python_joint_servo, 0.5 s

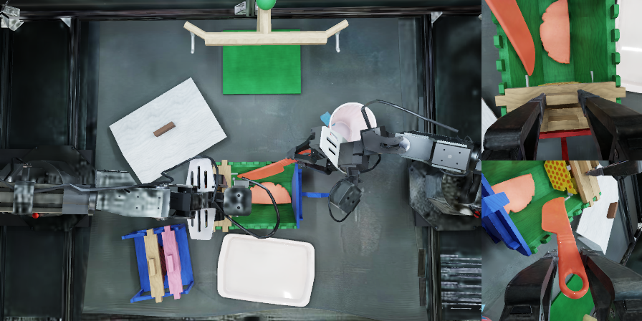R joints -20 -16 50 69 21 -148, 59 -92 143, -9 77 -64, 36 62 70, 21. L joints -3 -1 26 2 38 -5, -18 54 111, 0 -43 -90, -100 0 0, 33. Camera 5 0 900, 7 2 -100, -1 -100 -2
right.servo_j([-0.340, -0.287, 0.871, 1.197, 0.362, -2.582])
right.gripper.move(0.021)
left.servo_j([-0.055, -0.011, 0.449, 0.033, 0.655, -0.091])
left.gripper.move(0.033)

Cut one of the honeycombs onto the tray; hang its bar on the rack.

right.servo_j([-0.314, -0.239, 0.845, 1.277, 0.328, -2.649])
right.gripper.move(0.000)
left.gripper.move(0.000)
